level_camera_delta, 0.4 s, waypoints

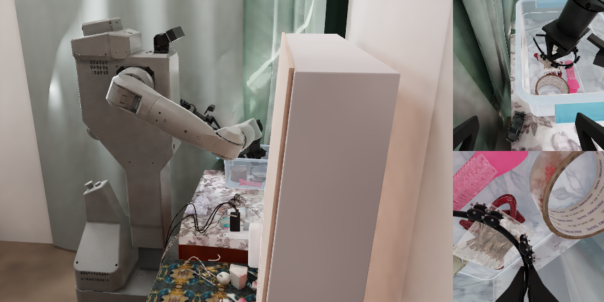R 139 783 1957, 5 96 26, -61 -18 77, 4. L -46 647 2055, 83 53 -16, -20 1 -98, 89. Camera 873, 0 34 94, 100 0 0

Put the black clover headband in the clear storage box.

R499511504502498499521 L500500500502500500499
